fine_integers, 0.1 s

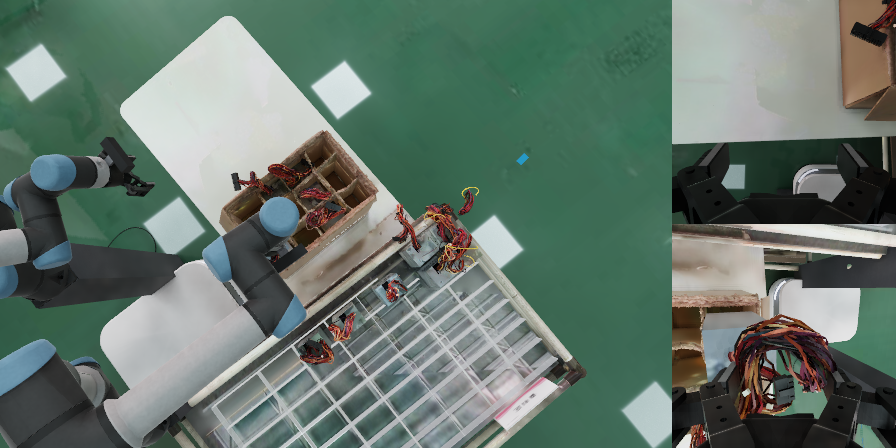R 552 -115 361, -34 1 -94, -94 1 34, 62. L 417 280 273, 35 0 -94, 0 -100 -1, 85. Camera 666 -266 1469, 7 8 -99, 78 -62 0
55156,-11488,36136,20242,-20409,-3657,6222,41693,27976,27307,-30873,59,-5495,8493

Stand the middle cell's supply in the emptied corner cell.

55084,-11427,33618,20211,-20375,-3740,2216,41696,27974,27289,-30872,58,-5495,8490
